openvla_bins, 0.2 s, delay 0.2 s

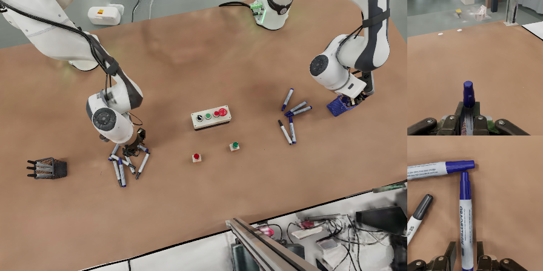R -294 50 947, 0 27 96, 47 -85 24, 29. L 687 -168 896, 82 23 52, -11 96 -25, 15. Camera 951, 0 -27 -96

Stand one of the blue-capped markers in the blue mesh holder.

128 129 131 128 128 128 78 128 129 133 128 128 128 9
